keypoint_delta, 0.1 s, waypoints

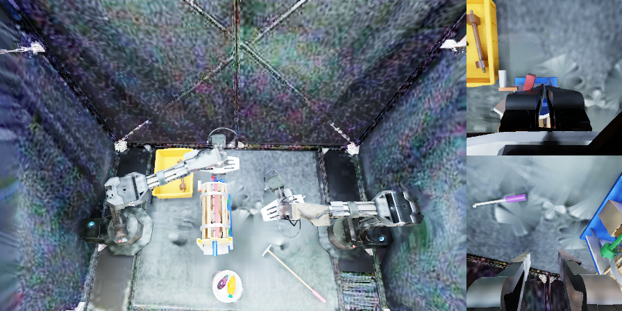R 153 995 276, -10 94 33, -94 1 -33, 30. L -63 1000 423, -1 98 21, 100 1 4, 0. Camera 1236, -1 89 45, 100 1 0

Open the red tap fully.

R499500500505501501496501498 L489496510500500499500501499
